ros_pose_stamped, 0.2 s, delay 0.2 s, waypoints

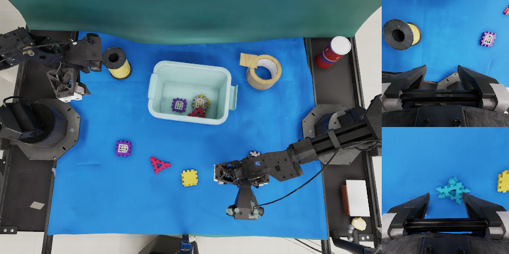R -144 -138 49, -8 -1 -100, 4 100 -1, 60. L 104 296 185, 2 -20 -98, -99 -15 1, 60. Camera -158 20 819, 21 -2 -98, 1 -100 2
right_pose: {position: {x: -0.1442, y: -0.1379, z: 0.0487}, orientation: {x: -0.022, y: -0.999, z: 0.006, w: 0.040}}
right_gripper: {position: 0.0600}
left_pose: {position: {x: 0.1035, y: 0.2963, z: 0.1852}, orientation: {x: 0.755, y: -0.648, z: 0.073, w: 0.067}}
left_gripper: {position: 0.0601}

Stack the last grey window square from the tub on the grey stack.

right_pose: {position: {x: -0.0666, y: -0.0983, z: 0.1321}, orientation: {x: -0.255, y: -0.966, z: 0.015, w: 0.030}}
right_gripper: {position: 0.0606}
left_pose: {position: {x: 0.1028, y: 0.2968, z: 0.1843}, orientation: {x: 0.755, y: -0.648, z: 0.075, w: 0.066}}
left_gripper: {position: 0.0606}
